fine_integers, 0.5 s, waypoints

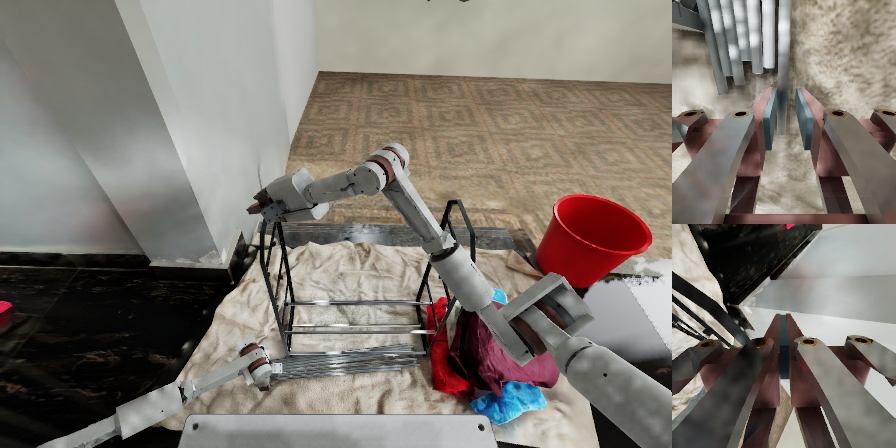R 612 176 595, 43 70 -57, 30 49 82, 0. L 465 211 21, 10 1 -99, -99 -12 -10, 17. Base. Camera 113 1 1051, 71 0 -71, 0 -100 0
61242,17631,59543,7078,24814,12922,0,46481,21124,2070,-22975,20278,-1121,1687,0,0,0

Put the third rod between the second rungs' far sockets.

61228,17645,59541,7060,24813,12923,0,46215,20854,2203,-23114,20236,-1151,1683,0,0,-13
